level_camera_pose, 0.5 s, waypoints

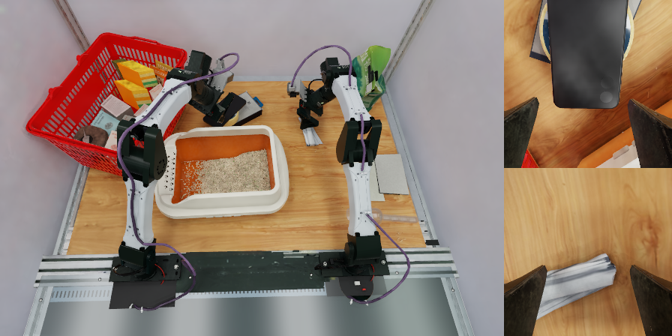R 211 897 717, -59 81 7, 12 0 99, 88. L -119 825 674, 31 86 41, 79 0 -61, 88. Camera 934, 2 87 49, 100 -2 0
R553724429441581507512500599088 L470706418531586541579500439088

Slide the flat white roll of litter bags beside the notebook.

R554728428443582511519499598088
